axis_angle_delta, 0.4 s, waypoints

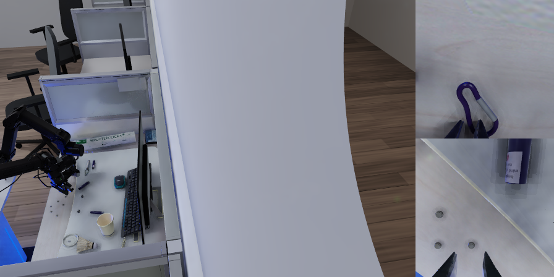R 362 9 70, 6 12 -99, 73 -68 -4, 22. L 359 217 12, -1 1 -100, -14 99 1, 12. Camera 874 -1278 1305, 13 79 -60, 99 -16 0

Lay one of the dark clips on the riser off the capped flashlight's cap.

right position: -2.0 -1.4 -3.0; rotation: -0.73 0.42 -0.54 9.8; gripper: 2.2
left position: 0.0 0.0 -0.2; rotation: 0.39 0.21 0.90 0.2; gripper: 1.1
